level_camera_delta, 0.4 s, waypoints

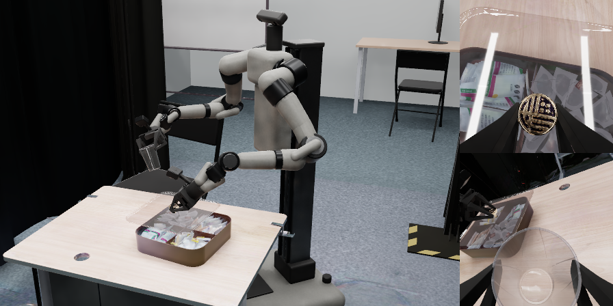R -320 673 1870, -8 28 -96, -89 42 20, 63. L -185 755 1537, -69 69 22, 29 -2 96, 32. Base. Camera 869, 0 34 94, 100 0 0

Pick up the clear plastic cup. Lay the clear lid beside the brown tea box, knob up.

R458496520468501473499 L420502549497499503489 B500500500
